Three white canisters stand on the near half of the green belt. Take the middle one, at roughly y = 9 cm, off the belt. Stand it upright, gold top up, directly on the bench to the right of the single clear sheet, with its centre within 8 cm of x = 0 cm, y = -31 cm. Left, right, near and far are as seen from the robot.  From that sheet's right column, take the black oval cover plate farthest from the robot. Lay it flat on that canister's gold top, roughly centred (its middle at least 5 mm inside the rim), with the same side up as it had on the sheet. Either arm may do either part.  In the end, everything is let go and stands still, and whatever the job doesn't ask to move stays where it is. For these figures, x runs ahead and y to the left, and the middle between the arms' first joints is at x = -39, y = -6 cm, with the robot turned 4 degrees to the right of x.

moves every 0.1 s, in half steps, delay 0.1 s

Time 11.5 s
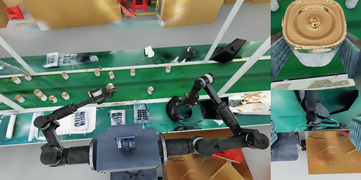C560 R593783373501600500600499505085 L445792427504569572600501494049

L507496497
L504498498500502500500
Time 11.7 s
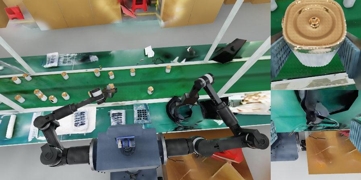C560 R593783373501600500600499505085 L445792427504570572600500494049

L504498498
L504498498
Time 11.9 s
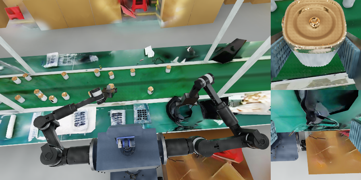C560 R593783373501600500600499505085 L446792426505570571600500493049

L504496498500502500500
L504496498
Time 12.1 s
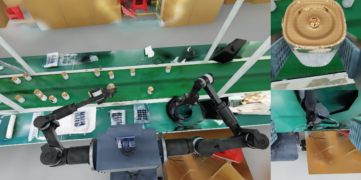C560 R593783373501600500600499505085 L446792426505570572600501492049

L504498501
L506498499501502498500
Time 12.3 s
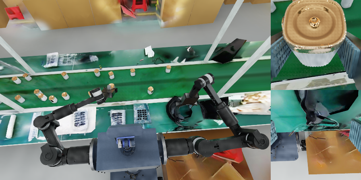C560 R593783373501600500600499505085 L446791426505569572600501492049

L504498498
L504498498
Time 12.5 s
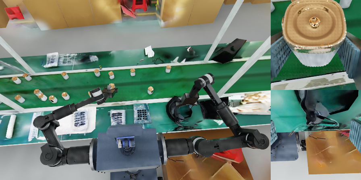C560 R593783373501600500600499505085 L447791426507569572600500491049

L504496498500502500500
L504498498
